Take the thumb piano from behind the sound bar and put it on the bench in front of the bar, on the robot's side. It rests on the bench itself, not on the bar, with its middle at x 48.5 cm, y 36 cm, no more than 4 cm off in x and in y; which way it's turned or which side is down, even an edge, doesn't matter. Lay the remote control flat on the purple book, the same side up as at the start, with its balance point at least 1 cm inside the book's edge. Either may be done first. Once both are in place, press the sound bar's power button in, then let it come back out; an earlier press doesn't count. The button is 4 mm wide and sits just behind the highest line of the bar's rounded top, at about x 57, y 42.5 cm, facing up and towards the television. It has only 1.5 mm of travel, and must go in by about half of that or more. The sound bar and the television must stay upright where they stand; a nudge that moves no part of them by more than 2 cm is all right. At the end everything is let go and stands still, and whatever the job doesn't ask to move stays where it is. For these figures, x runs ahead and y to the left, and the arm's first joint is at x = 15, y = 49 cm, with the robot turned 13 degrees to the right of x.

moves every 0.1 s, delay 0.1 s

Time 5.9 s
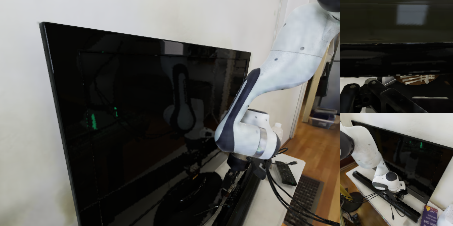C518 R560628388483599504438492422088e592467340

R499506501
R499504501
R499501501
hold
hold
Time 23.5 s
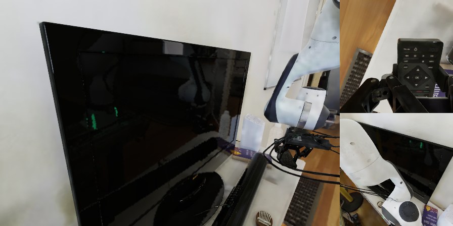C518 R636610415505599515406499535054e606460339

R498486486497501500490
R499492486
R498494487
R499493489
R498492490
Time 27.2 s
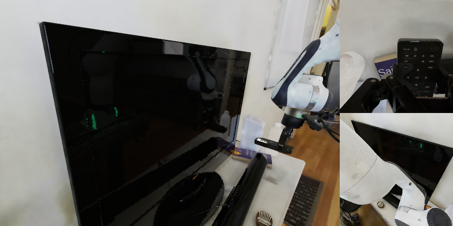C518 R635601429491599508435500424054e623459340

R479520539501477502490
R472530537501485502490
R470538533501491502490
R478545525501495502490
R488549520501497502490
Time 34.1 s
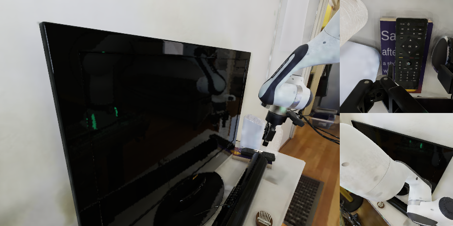C518 R621601440487599509456502410065e622464343

R445486425495507498484
R446492427497508497490
R449493430498508497483
R450492432498509497491
R452490433499509497483
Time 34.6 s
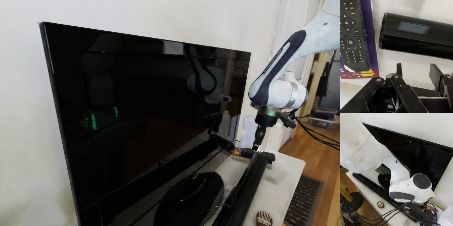C518 R598598419488599505451499413040e612452333

R453488435499508496490
R453488436499508496483
R454488437499508496491
R455489438500507496484
R456490439500507496491
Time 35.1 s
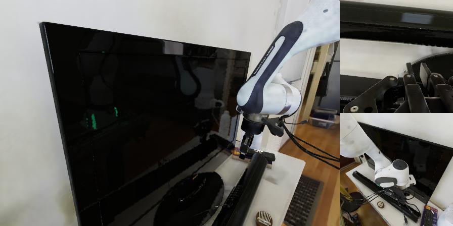C518 R575597399491599504444498417015e602446324

R457491438500507496486
R458493438500506497493
R460495438500505497495
R463498438501503498500
R474503444501503498500
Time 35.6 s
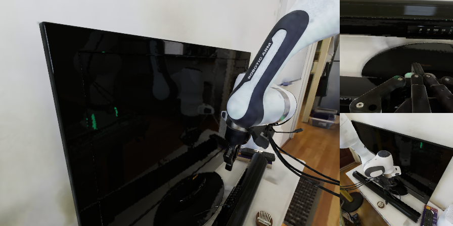C518 R553597378493600503439498420000e593443316

R483509450
R497516462
R507523471
R513525481
R515526486
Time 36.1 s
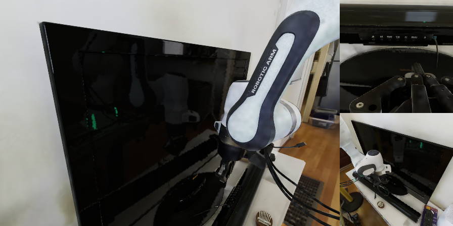C518 R545602363493600504438499421000e587443312

R511518490
R507510493
R505503495
R504500496
R503499496
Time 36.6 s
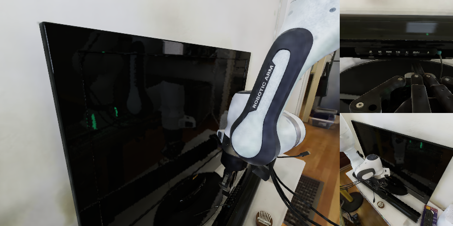C518 R548608361494600504438500421000e585447315

R503499496
R503499496
R503499496
R503499496
R504499496
R504499496
R504499496
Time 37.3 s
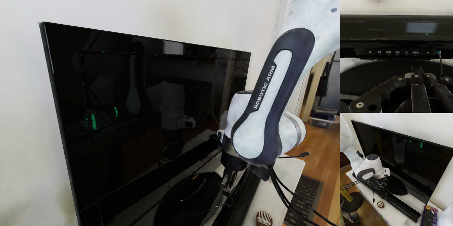C518 R548608361495600504438500422000e585447315

R502498497
R502498497
R501498497
R501498497
R501498497
R501498497
R502498497
R502498498
R502498498
R501497499
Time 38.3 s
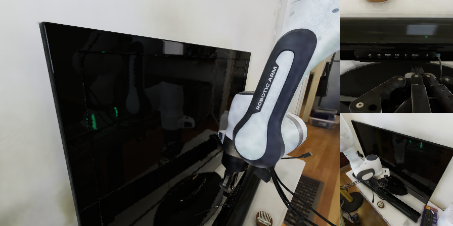C518 R548608360495600504438500422000e585447315

R501497499
R501497499
R501498499
R501499499
R502500498
R502501498
R502502498
R502503498
R501503499
R501504499
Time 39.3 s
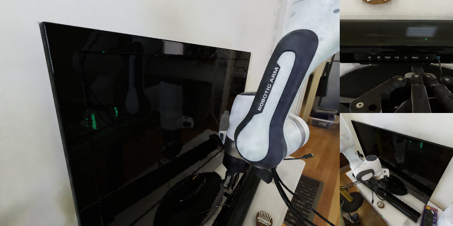C518 R549609359495600504437500422000e585447316

R501505499
R501506499
R502507499
R502508499
R502508499
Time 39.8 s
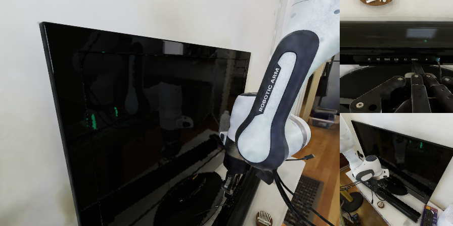C518 R550609359495600504437500422000e585447316

R501508499
R501507500
R500506500
R500505500
R500505500
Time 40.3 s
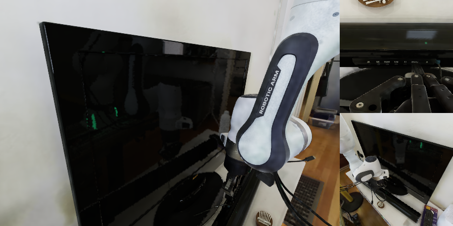C518 R550610359494600504437500422000e585447316

R500505500
R500505500
R500505500
R500504501
R500504500
R501504500
R501504500
R501504500
R501504500
R501504500
R501504500
R501504500
R501504500
R497489503
R493474506
R498454501499499499530
R505434496500500499530
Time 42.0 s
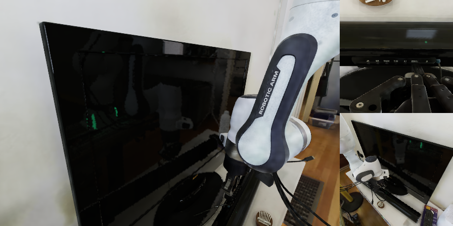C518 R549609359494600504438500422002e586446315

R514421487500500500540
R522415477500501500540
R525422470500501500540
R525431469500500501540
R520445472500500501540
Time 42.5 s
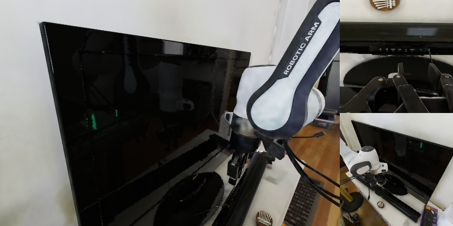C518 R553589358496600504438501422044e598435302

R515457476500500501539
R510470481500500501531
R506480486500501501522
R504486489499501500513
R503489491
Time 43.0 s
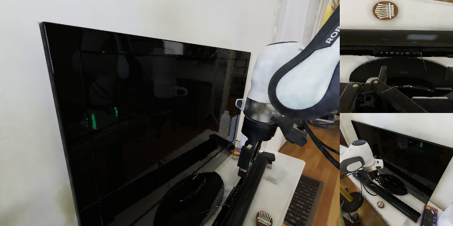C518 R557579353495600505438501421086e608429290

R502489492
R501489493
R501488493
R501488493
R501488493
R501488494
R501488494
R500489494
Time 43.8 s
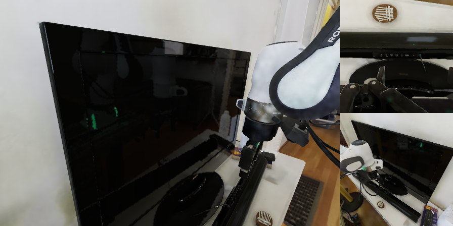C518 R558579353496600504438500422088e608429289

R500490494
R500491494
R500491494
R500491495
R500491495
R500491495
R499491495
R499491495
R499492495
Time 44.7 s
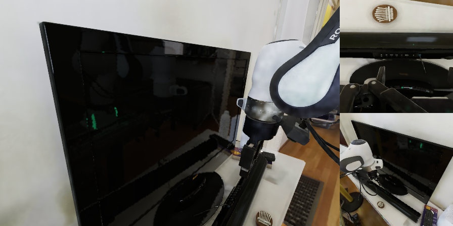C518 R558578353496600504438500422088e609429289

R500493495
R501494496
R501495497
R500496498
R500497498
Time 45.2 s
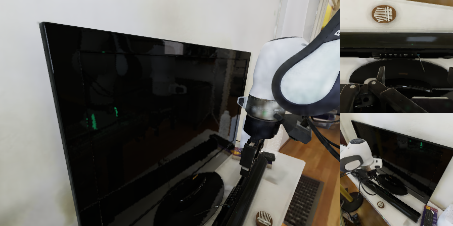C518 R558577352495600504438500422088e610429287

R500497498
R500497498
R500497498
R500497498
R500497498
R499497499
R500498499
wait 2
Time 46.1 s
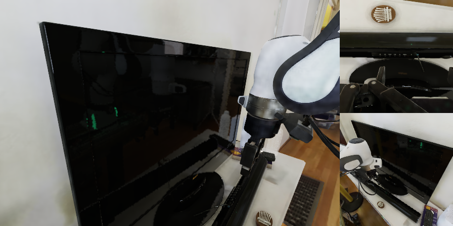C518 R558576351495600504438500422088e611428287

hold
hold
hold
hold
hold
